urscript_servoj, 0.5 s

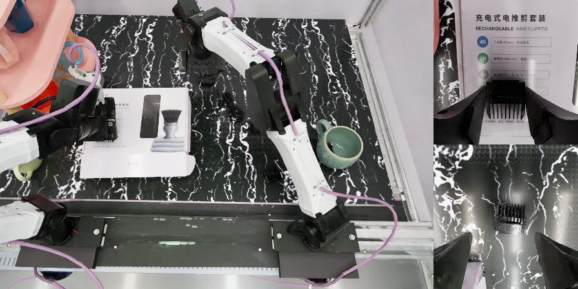R joints 33 145 132 -51 15 29, 488 -16 59, 50 2 -87, 2 -100 -1, 79. L joints -25 65 33 -21 -19 -22, 256 230 85, 65 4 -76, 5 -100 -1, 46. Camera -103 -67 724, 45 0 -90, 2 -100 1
servoj([0.5743, 2.5357, 2.3086, -0.8924, 0.2580, 0.5014]) # right
rq_move(22) # right
servoj([-0.4399, 1.1269, 0.5732, -0.3749, -0.3248, -0.3873]) # left
rq_move(120) # left

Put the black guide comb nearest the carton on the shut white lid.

servoj([0.5536, 2.5927, 2.3610, -0.9410, 0.3095, 0.5963]) # right
rq_move(20) # right
servoj([-0.4485, 1.0958, 0.6080, -0.4265, -0.3329, -0.4009]) # left
rq_move(64) # left
